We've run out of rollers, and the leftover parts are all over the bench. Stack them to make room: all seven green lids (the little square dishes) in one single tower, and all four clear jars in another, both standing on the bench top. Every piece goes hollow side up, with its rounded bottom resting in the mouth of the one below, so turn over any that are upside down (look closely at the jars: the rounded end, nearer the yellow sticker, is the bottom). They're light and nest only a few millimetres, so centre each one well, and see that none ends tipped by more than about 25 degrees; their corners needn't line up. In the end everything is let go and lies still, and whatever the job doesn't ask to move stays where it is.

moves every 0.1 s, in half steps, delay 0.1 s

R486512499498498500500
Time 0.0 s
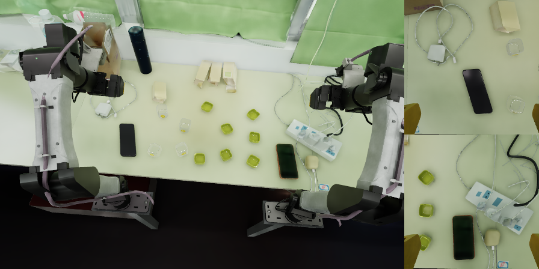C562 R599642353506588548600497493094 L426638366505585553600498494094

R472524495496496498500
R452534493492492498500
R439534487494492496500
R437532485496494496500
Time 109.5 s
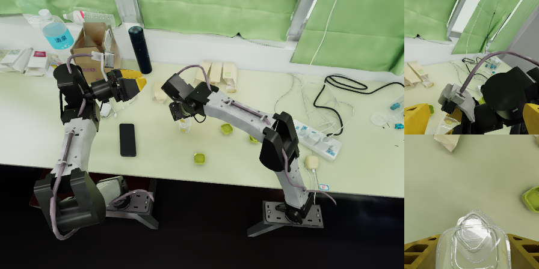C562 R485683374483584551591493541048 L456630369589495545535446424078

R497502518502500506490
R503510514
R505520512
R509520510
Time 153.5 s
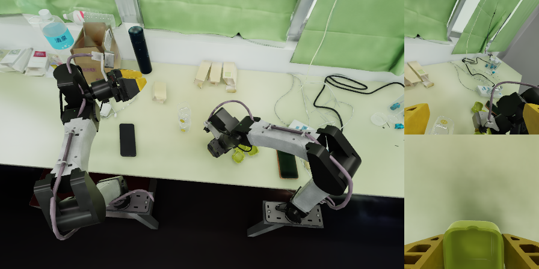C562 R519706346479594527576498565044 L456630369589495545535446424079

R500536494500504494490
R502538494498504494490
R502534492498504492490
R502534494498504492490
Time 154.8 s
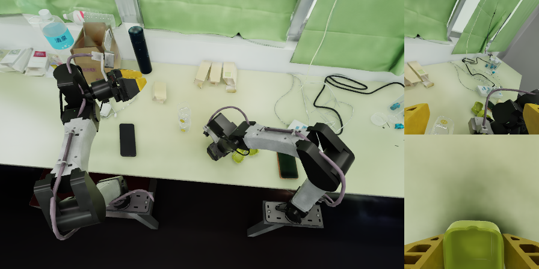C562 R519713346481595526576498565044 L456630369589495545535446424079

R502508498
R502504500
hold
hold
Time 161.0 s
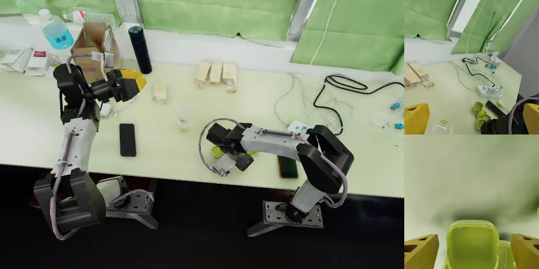C562 R541710341517596524430495571062 L456630369589495545535446424079

R502502504
R502502504
R502502504
R504502504
R502502502
hold
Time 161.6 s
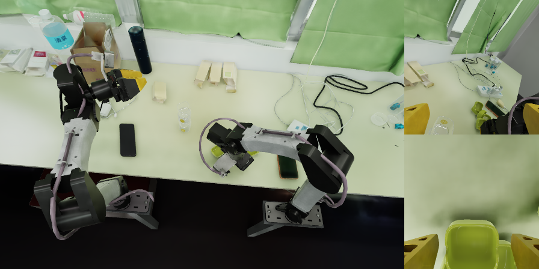C562 R541710341517596524430495571062 L456630369589495545535446424079

hold
hold
R500500500500500500471
R500500498500500500471
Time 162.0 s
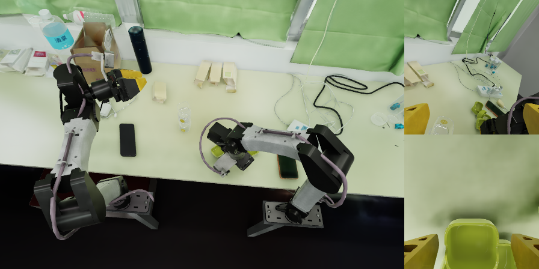C562 R541710341517596524430495571054 L456630369589495545535446424079

R500500498500500500487
R500502498500500500492
R500500498500500500492
R500500498500500500492
R495496484
R488492469
R482480465496512508490
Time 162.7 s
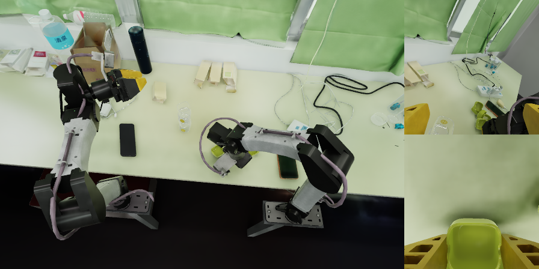C562 R541710341517596524430494571041 L456630369589495545535446424079

R474470463495524518490
R469458482493536528490
R460448498496542534490
R453440513496544538490
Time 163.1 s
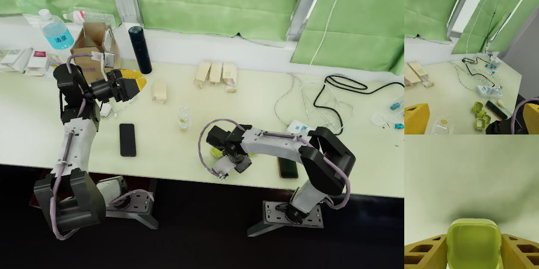C562 R540709335515597518438496578041 L456630369589495545535446424079

R451434521496546540490
R453434524496548540490
R453434524494548540490
R455434526494548540490
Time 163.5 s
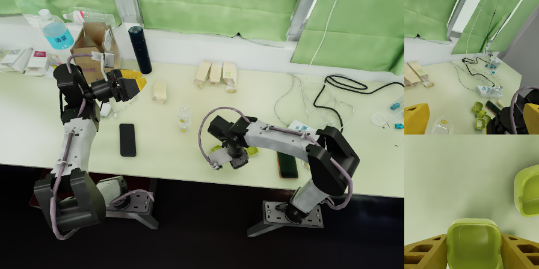C562 R536704337504599512457491590041 L456630369589495545535446424079

R455434526494546540490
R455434528494546540490
R454436530494546540490
R452440535494548540490
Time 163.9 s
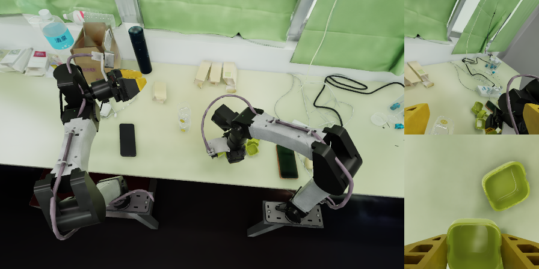C562 R532700339492599507480491598041 L456630369589495545535446424079

R452446537496546540490
R458452530498534532490
R467466522498530530490
R469476520499528528490
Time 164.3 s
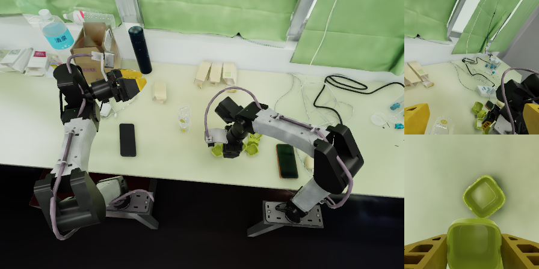C562 R527698343480598506501494600041 L456630369589495545535446424079

R477486515497528526490
R490492503493524518490
R494492500495520516490
R492490502499516514490
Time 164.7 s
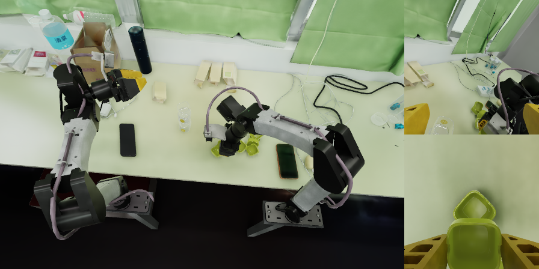C562 R524700345471595508513496599041 L456630369589495545535446424079

R494492500499514512490
R494492500499512512490
R494486502501510510490
R494480502501506510490
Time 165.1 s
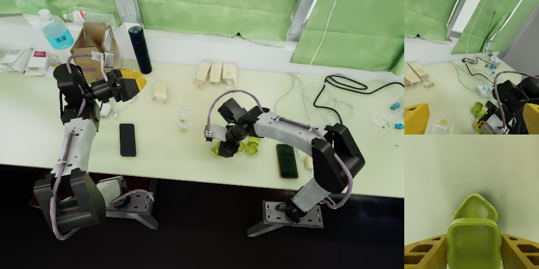C562 R524703344469595508519498598041 L456630369589495545535446424079

R494476502502504508490
R494478502502504508490
R494478504502504508490
R494476504504504508490
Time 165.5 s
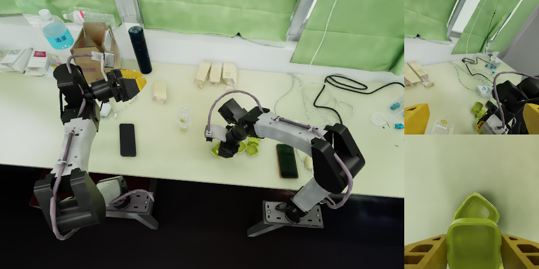C562 R524703344468595508520499598041 L456630369589495545535446424079

R494480504504504506490
R496486502
R498496500
hold
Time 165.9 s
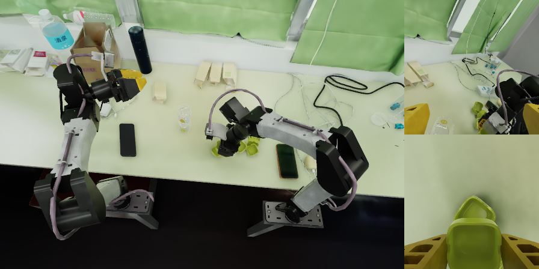C562 R523700345466593510522497598041 L456630369589495545535446424079

hold
R492506502
R486512503
R484518503
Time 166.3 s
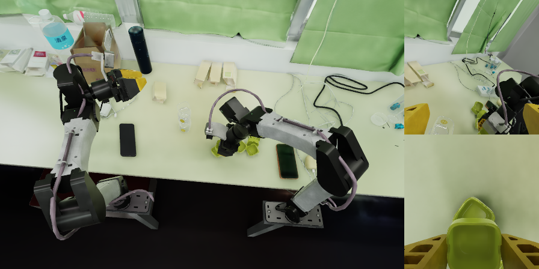C562 R523700345465593511522497597041 L456630369589495545535446424079

R484526501
R488528497496498496490
R492534494494498494490
R494536494496498494490
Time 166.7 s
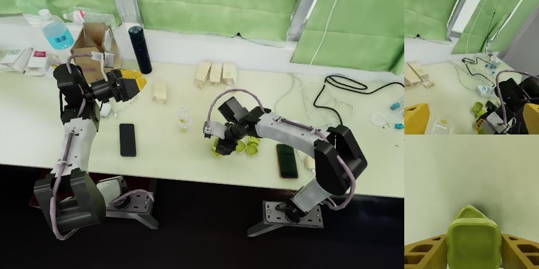C562 R521700347463592513523496597041 L456630369589495545535446424079

R494540492496498494490
R497542488494496492490
R501544488494496492490
R501544488494498492490
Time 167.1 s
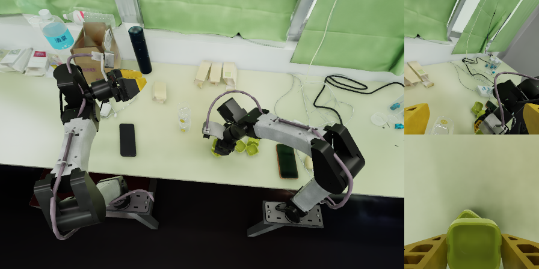C562 R520702347463592513523496597041 L456630369589495545535446424079

R501538488494496492490
R501534488494498492490
R501528490494496492490
R501528490494496494490
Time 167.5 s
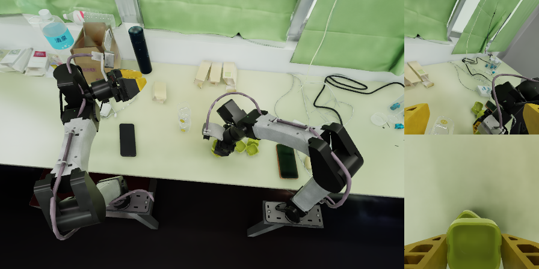C562 R520704347463592513523496597041 L456630369589495545535446424079

R501528490494496494490
R501526490494496494490
R501522490496498494490
R500512492
R498506496
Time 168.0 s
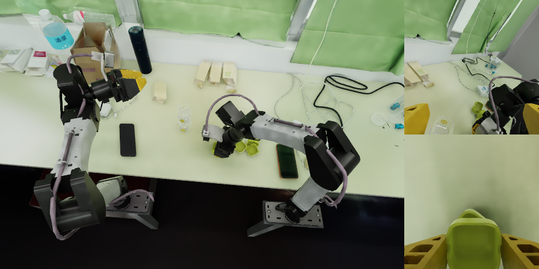C562 R520707346465593510523498597041 L456630369589495545535446424079

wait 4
R502498504
R504496504
R504498506
R506500508
R506500508
R506500506
R504500506
R504500506
R504500504
R504500504
R504500504
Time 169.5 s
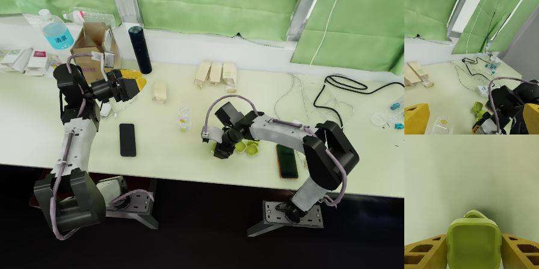C562 R520707345465593510522498598041 L456630369589495545535446424079

R504500504
R502500504
R502500504
hold
R502498504
R504496504
R504496504
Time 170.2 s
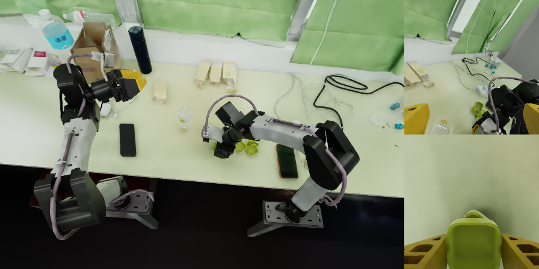C562 R520707346465593510522498598041 L456630369589495545535446424079

R504498504
hold
hold
hold
